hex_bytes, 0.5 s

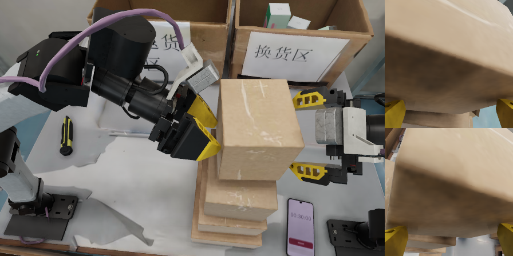R 151 327 177, -83 48 28, 3 -47 88, 81. L 21 326 183, 86 43 -29, -2 -53 -84, 81. Camera 739, -3 86 51, 100 3 0

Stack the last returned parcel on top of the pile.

7826827E78168527DD2357438568637A082485821D
